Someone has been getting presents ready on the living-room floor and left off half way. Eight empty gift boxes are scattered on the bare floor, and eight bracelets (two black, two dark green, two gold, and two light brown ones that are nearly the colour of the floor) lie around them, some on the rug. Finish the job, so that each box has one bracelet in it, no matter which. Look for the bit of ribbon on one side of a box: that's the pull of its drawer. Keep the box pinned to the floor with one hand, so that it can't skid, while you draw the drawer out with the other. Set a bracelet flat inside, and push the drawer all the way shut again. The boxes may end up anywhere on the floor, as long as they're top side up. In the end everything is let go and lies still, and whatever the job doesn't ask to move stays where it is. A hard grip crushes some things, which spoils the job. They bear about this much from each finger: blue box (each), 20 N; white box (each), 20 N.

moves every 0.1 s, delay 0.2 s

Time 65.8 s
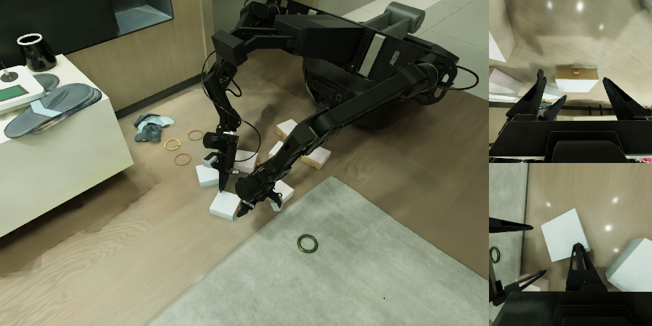C546 R477723431481577439428532562000 L495726418461591515465500406100

hold
hold
R500506499 L495510499500501500460
R499512499 L491520498500502500460
R499514500 L493521500500502500460
R499511501 L497517503500501500460
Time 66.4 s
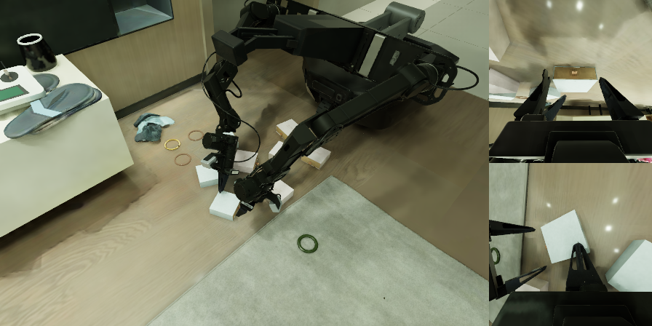C546 R476724430481576438429532562000 L494727417460591515465500406086

R499509500 L499507501500500500460
R500513502 L500502500500500500470
R501512504 L500500500500500500485
R502511507503499499500
R503511508504499499500 L506499497
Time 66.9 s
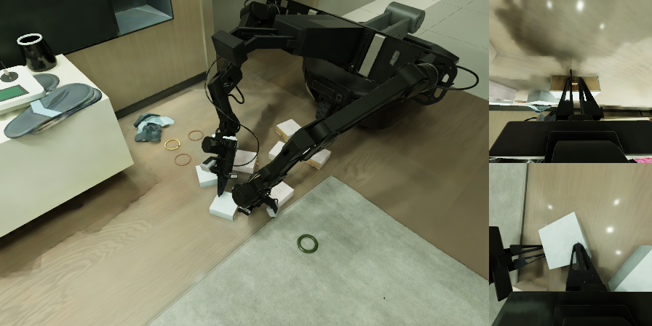C546 R475727428481575436429534561000 L493734417461591515464500407011

R503511508504499500500 L512499494
R503511508503499500500 L524499491
R504511509503499500500 L532500488
R504511509503499500500 L536499486
R503511509503499500500 L537499486
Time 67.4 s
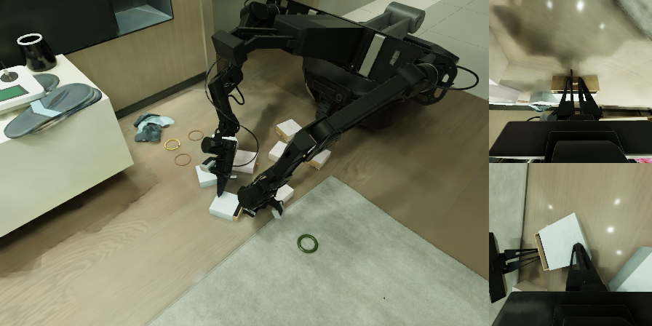C546 R475727428481575436429535561000 L498734415460590516464500407010

R503510508504499500500 L530500489
R503510508503499500500 L522500492
R503502507503499500500 L509500498
R503494506 L501501502
R503495504 L499501502
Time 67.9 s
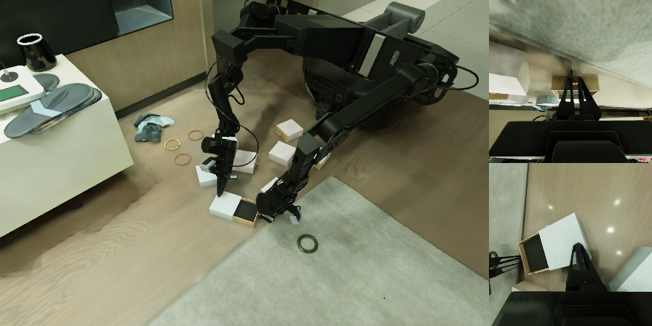C546 R475727428481574436429535561000 L511733410460590516464501407010

R503496500
R502496497
R502496497
R502496497
R502496497
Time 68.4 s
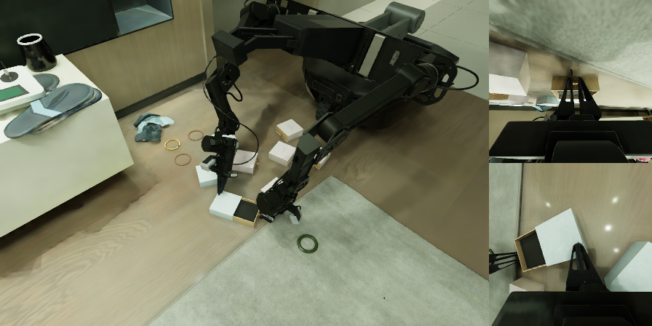C546 R475727430481577439429532562000 L511733410460590516464500407010

R502496497
R502496496
R502496497
R502497497
R501497497
